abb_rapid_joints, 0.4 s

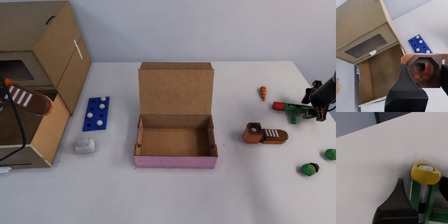R joints -23 131 -105 10 51 76, 493 -474 21, 29 -7 -96, -93 20 -29, 54. L joints 20 56 -71 -16 57 50, 283 358 341, 79 9 -61, -21 -89 -40, 44. Camera 10 31 575, 65 1 -76, -1 -100 -1
T_ROB_R: MoveAbsJ [-23.0,130.7,-105.2,10.0,51.2,76.2], vmax, fine, tool0;
T_ROB_R: g_MoveTo 54.3;
T_ROB_L: MoveAbsJ [19.8,56.0,-70.8,-16.3,57.1,49.5], vmax, fine, tool0;
T_ROB_L: g_MoveTo 43.9;

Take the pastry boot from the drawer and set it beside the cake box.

T_ROB_R: MoveAbsJ [-23.1,130.7,-104.8,10.5,50.9,75.8], vmax, fine, tool0;
T_ROB_R: g_MoveTo 54.4;
T_ROB_L: MoveAbsJ [7.4,48.6,-66.5,-14.5,53.9,42.6], vmax, fine, tool0;
T_ROB_L: g_MoveTo 31.3;
